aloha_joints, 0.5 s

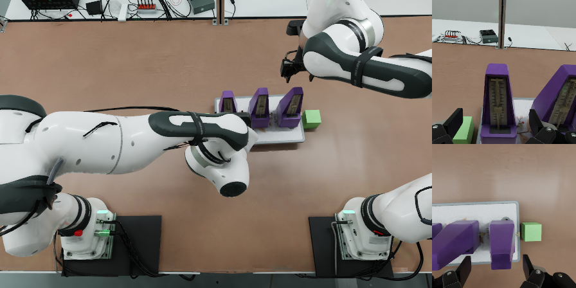R joints 31 -9 2 -124 -3 116 34, 421 -253 299, 2 -5 -100, 2 -100 5, 74. L joints -76 16 0 -121 78 120 -133, 335 -16 225, 87 -1 -49, 2 -100 4, 89. Camera -85 17 1041, 35 2 -94, 0 -100 -2
[-1.323, 0.274, -0.008, -2.105, 1.354, 2.097, -2.324, 1.00, 0.545, -0.149, 0.042, -2.169, -0.048, 2.017, 0.595, 0.83]

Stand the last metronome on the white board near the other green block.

[-1.323, 0.274, -0.008, -2.107, 1.354, 2.097, -2.324, 1.00, 0.546, -0.201, 0.040, -2.152, -0.030, 1.938, 0.580, 0.83]
